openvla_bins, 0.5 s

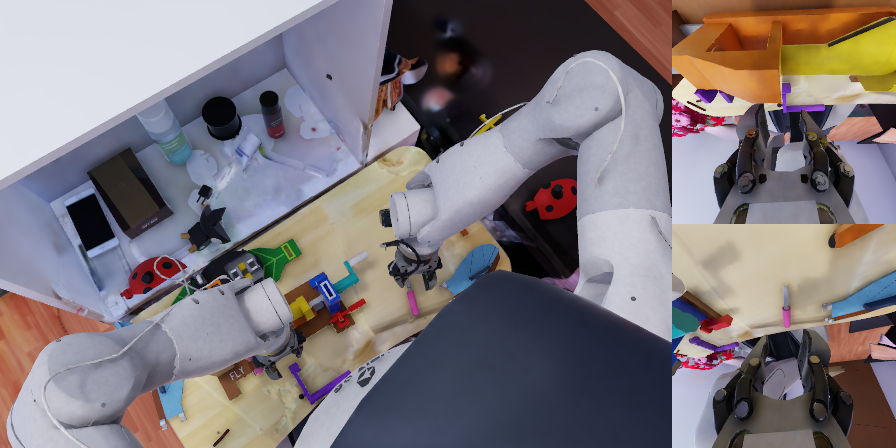R 152 114 1101, 4 53 84, 99 -16 5, 41. L -95 258 1056, 12 49 86, 85 -50 17, 42. Camera 1150, 0 -30 -95

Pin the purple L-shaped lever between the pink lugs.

129 135 139 128 127 127 83 130 134 140 128 129 127 84
